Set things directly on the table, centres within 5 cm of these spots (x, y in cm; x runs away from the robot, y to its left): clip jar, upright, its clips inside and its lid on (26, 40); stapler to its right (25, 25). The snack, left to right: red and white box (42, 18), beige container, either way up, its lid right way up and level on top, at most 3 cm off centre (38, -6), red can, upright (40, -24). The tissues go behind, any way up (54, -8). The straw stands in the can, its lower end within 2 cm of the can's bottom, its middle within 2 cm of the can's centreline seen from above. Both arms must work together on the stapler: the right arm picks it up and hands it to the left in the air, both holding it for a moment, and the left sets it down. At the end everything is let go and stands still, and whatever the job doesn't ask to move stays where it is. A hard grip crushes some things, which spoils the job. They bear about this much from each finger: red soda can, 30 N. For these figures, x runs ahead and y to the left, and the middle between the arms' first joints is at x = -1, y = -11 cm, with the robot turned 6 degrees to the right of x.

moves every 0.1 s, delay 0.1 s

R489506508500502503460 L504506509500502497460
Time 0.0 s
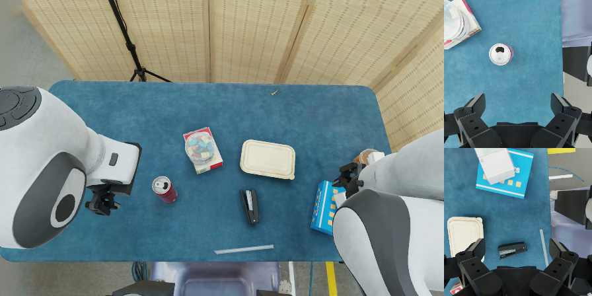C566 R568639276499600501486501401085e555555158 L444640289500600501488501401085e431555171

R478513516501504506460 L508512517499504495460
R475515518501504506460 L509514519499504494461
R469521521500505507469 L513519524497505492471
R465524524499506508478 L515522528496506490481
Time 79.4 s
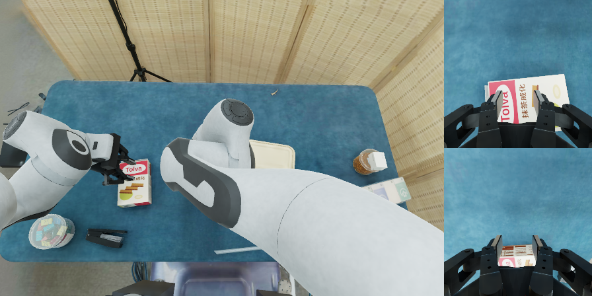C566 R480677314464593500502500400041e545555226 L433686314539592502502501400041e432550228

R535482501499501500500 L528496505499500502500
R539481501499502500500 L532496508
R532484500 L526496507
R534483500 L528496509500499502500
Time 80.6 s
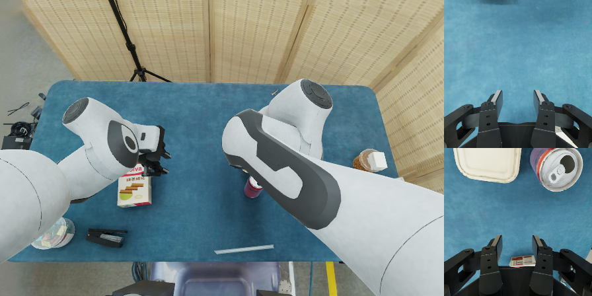C566 R513664318463593503494501400041e555549214 L460684319537593499494501400041e438550230

R541491502 L529503515499499501500
R546493503499501497500 L532502516
R539494502499501497500 L526502514
R540500502499501497500 L528502515499499501500
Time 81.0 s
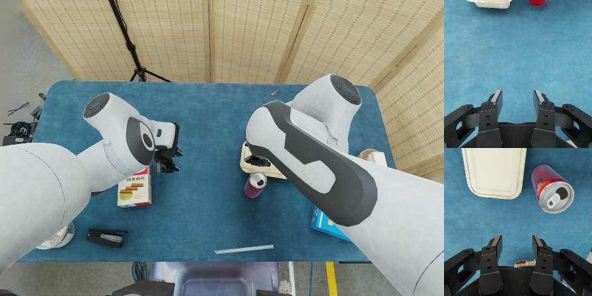C566 R524661319463593504491501400041e557549211 L470684321536593498491501400041e440551233

R541505502498500497500 L530502515
R545510503498500497500 L534502517499500501500
R538509503498500498500 L527502515
R538515504498500498500 L529502516
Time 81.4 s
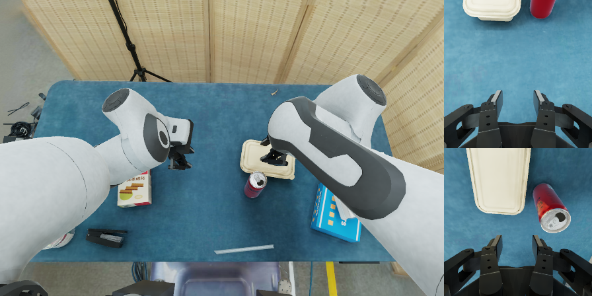C566 R536662320463593505489501401041e559548211 L479684323537593497489501401041e443552235

R537521505498500498500 L529502516500499502500
R540527507498501498500 L533502517500499502500
R532524507498501498500 L527502515
R533527509 L528503515499500502500
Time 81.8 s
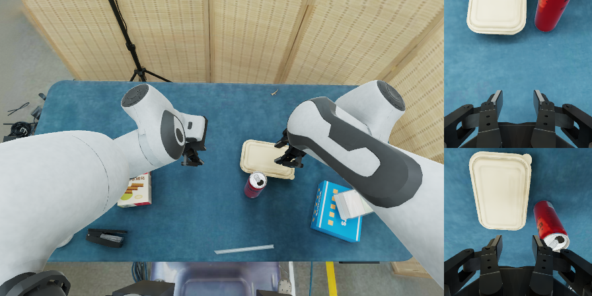C566 R547666319464593505487500401041e560549213 L489684326537593496487501401041e446554238

R534529512499501498500 L528503516
R537531514 L531503518499500503500
R530527514 L525503516499500503500
R531528516500502499500 L526505516500501503500
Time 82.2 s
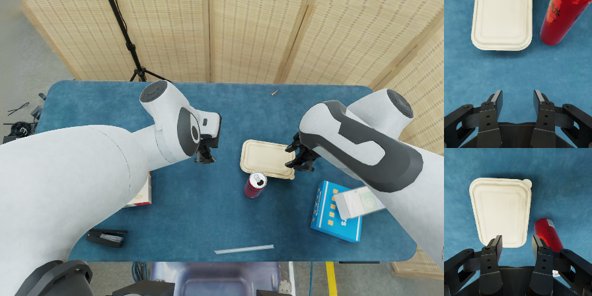C566 R557673319465594504486499401041e562550218 L498684328537593496486501401041e449556242

R532530518 L527506516500501503500
R534532518501502499500 L529507517500501504500
R530528518 L524507516500500504500
R526528517 L520511515500500504500
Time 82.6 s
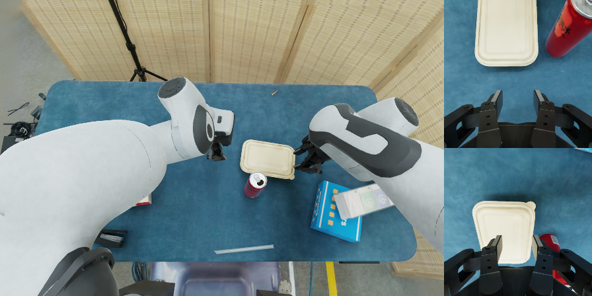C566 R565681320465594505484499401041e563552223 L507685331537593495483501401041e452558245

R521526517500501499500 L514514514500499503500
R517524517 L510515513500499503500
R515522516 L507515512500499503500
R513520515 L506512511500498503500
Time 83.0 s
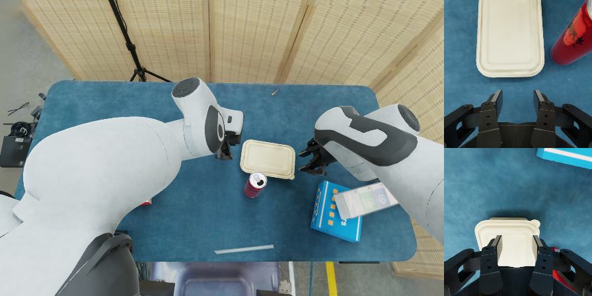C566 R571687320465594505483499401041e565554228 L513688332536593494481501402041e455561249

R512517514 L505509511500498503500
R511515514 L505507510500498503500
R511514514 L504506510
R511513514501501499500 L504506510
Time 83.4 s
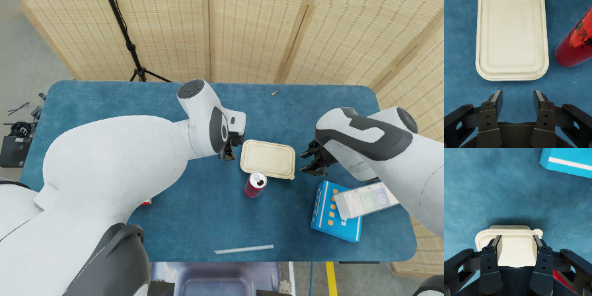C566 R574690321466594505483499401041e566556232 L515691333536593493481500402041e457563251

R510513514 L503507510
R509512513 L502505509
R507510512 L500504508
R505508512 L499502508
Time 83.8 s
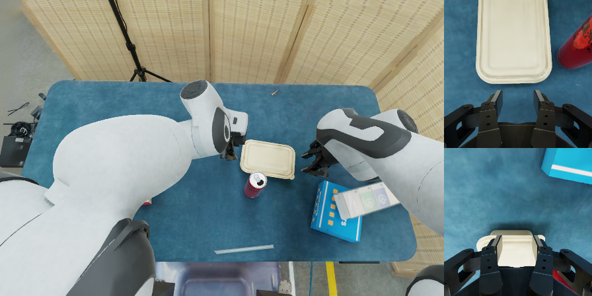C566 R575692321466594506482499402041e566557233 L516693334536593493481500402041e457564252

R504506512 L498501507
R504505512 L498500507
R504505512 L498500507
R503505511 L499500506
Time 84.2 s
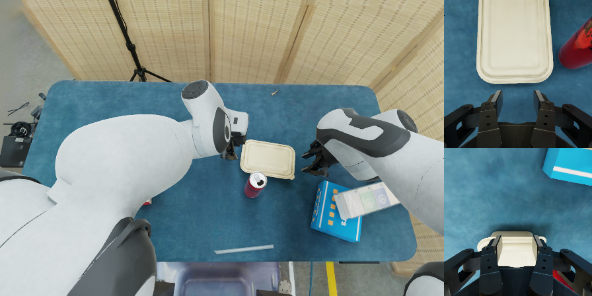C566 R576693322466594506482500402041e566557234 L516693334535593494482500402041e458564253

R502505508 L499500505
R501504505 L499501503
R500502502
hold
